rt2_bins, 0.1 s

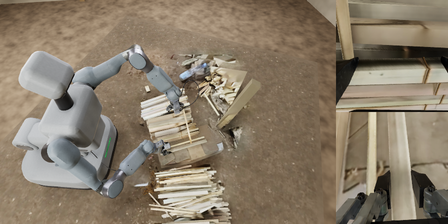R 524 33 104, 57 21 -80, 34 -94 0, 26. L 549 320 279, 7 17 -98, -94 -30 -12, 101. Camera 527 -469 1508, -3 53 -85, 100 5 0

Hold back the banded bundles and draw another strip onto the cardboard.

0 128 128 128 128 128 128 255 128 128 128 128 128 128 0
